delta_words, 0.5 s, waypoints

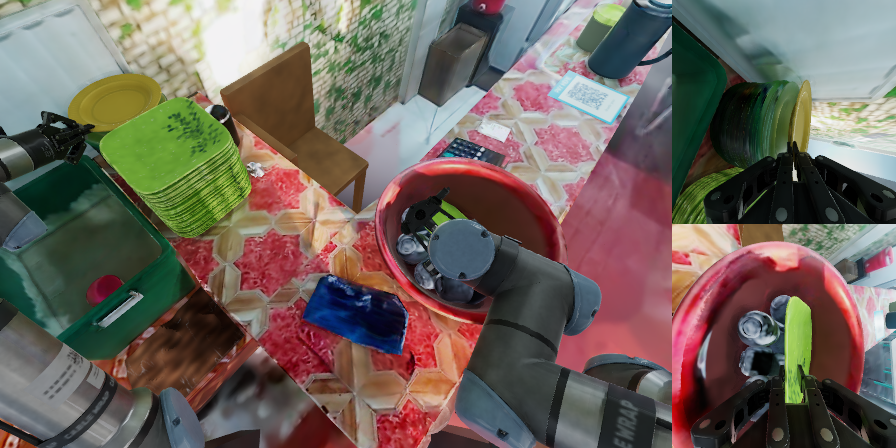R 251 608 287, 32 85 41, 69 -51 52, 24. L -624 567 597, 27 39 88, 7 -92 39, 5. Camera 765, 0 87 49, 100 0 0

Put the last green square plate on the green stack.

R left 1 down 9 tipaway 1 tipright 1 close 24 L down 18 near 1 tipaway 0 close 4
